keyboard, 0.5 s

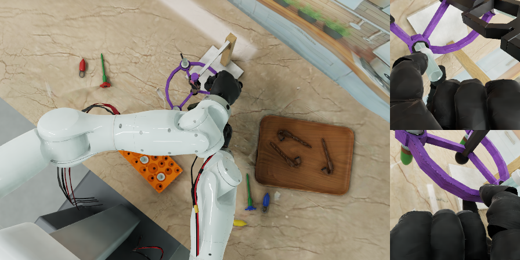R 59 1190 182, -14 0 99, 0 -100 0, 12, tips -22 -121 185, -6 -145 193, -24 -119 109, -11 -114 98, 0 -120 88. L 84 1136 226, -13 99 5, 38 0 93, 14, tips -35 141 198, -28 155 190, -32 128 106, -16 126 95, -5 130 83. Camera 1292, 0 99 11, 100 0 0

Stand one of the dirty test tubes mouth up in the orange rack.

R> r2 w1 x12 L> r14 s1 x14
